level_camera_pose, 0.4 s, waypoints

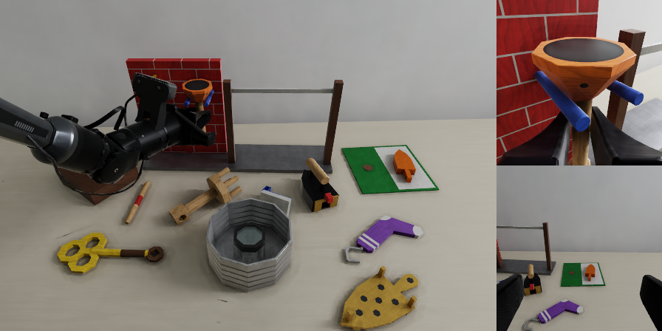R 279 217 185, -1 7 100, 100 0 1, 100. L -97 322 561, 53 18 83, 84 0 -54, 16. Camera 452, -1 62 78, 100 2 0
R570554296499507600600500501100 L476580390553518583584500446016

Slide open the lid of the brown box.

L476580390554517583584500446028
